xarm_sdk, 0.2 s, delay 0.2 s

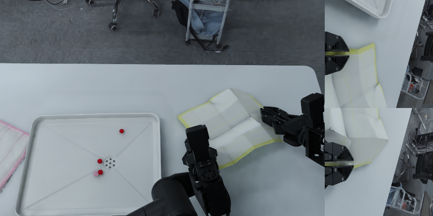R 541 -324 30, 72 37 -59, 45 -89 0, 9. L 446 -93 30, 75 7 -66, 22 -96 15, 9. Camera 152 -3 784, 47 0 -88, 0 -100 0
right.set_servo_cartesian([540.8, -324.3, 30.2, -179.7, -53.9, 26.7])
right.set_gripper_position(73)
left.set_servo_cartesian([445.6, -93.1, 30.3, 166.7, -47.7, 22.9])
left.set_gripper_position(68)

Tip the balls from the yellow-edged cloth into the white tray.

right.set_servo_cartesian([541.7, -324.2, 26.3, -179.7, -54.0, 26.9])
right.set_gripper_position(0)
left.set_servo_cartesian([442.7, -95.1, 24.3, 167.4, -47.7, 21.6])
left.set_gripper_position(0)
